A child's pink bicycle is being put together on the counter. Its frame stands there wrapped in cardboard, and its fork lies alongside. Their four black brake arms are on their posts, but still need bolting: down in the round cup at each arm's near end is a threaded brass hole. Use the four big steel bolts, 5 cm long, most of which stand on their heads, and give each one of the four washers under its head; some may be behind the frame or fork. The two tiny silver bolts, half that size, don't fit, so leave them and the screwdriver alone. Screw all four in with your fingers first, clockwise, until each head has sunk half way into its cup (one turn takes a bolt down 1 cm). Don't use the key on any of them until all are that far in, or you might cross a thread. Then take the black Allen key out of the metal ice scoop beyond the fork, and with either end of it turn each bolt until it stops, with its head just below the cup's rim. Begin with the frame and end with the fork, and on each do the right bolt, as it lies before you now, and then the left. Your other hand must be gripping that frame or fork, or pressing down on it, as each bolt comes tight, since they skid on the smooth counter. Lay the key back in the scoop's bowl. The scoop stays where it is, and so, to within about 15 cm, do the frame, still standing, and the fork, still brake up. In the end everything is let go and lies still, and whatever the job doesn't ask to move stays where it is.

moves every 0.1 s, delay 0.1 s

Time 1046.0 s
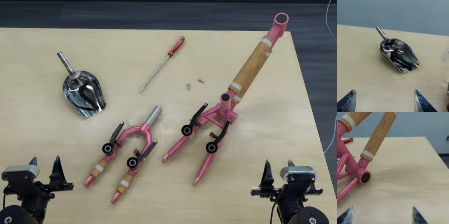C560 R575682320500515599600502499059 L423678322499511599599489502059

L500498500
hold
hold
hold
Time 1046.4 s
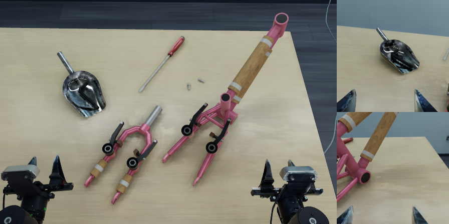C560 R575682320500515599600502499059 L423677322499510599599490502059

hold
hold
hold
hold
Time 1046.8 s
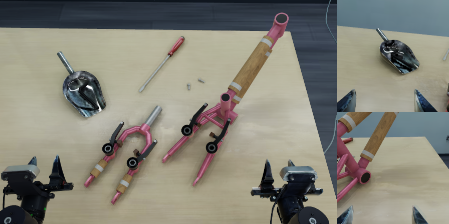C560 R575682320500515599600502499059 L423677322499510599599490502059

hold
hold
hold
hold
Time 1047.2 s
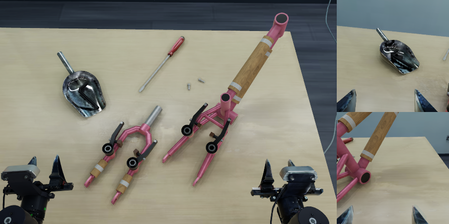C560 R575682320500515599600502499059 L423677322499510599599490502059

done
